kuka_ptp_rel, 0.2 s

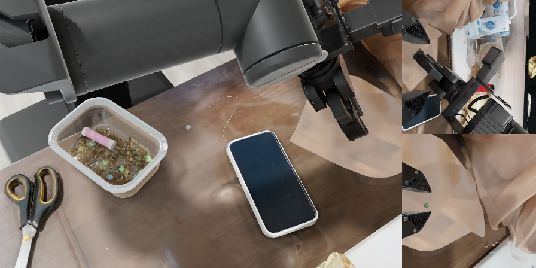R joints -63 -2 84 -83 -84 50 -32, 392 232 26, 28 49 -83, 87 -50 0, 30. L joints 73 13 7 -148 10 -3 -1, 257 225 150, 94 -15 -30, -15 -99 1, 71. Camera 589 -174 550, -49 31 -82, 54 84 0

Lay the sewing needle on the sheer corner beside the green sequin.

R: PTP_REL {A1 -0.40, A2 -3.98, A3 -2.59, A4 -6.35, A5 -4.67, A6 2.49, A7 -4.89}
R: GRIP(32.2)
L: PTP_REL {A1 0.24, A2 2.21, A3 -0.16, A4 0.31, A5 0.71, A6 -0.72, A7 1.30}
L: GRIP(30.7)
